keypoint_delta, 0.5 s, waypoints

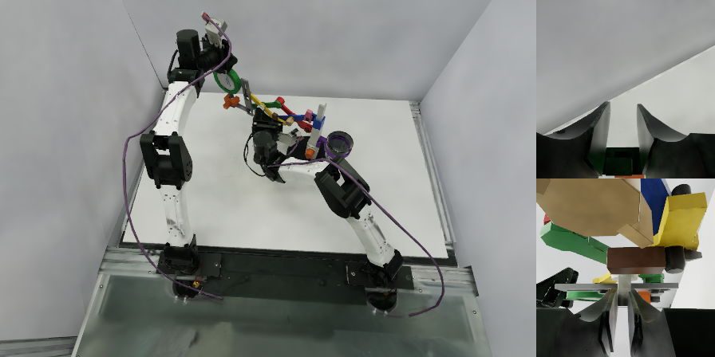R -28 744 658, 13 -1 99, 0 100 1, 12. L -125 622 793, 56 20 81, 83 -3 -56, 27. Camera 930, 0 88 47, 100 0 0

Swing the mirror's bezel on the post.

R500500500500512501500488500 L508520510491510504498513496
